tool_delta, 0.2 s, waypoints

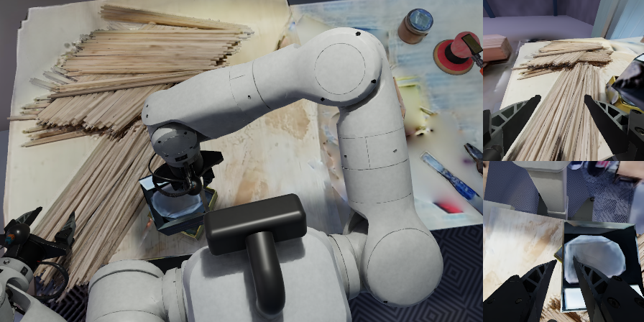R -100 913 221, 10 97 -21, -95 3 -32, 34. L -427 931 167, 12 59 80, 99 0 -14, 82. Camera 1095, 0 95 30, 100 0 0

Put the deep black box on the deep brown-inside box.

R499500502501499501466
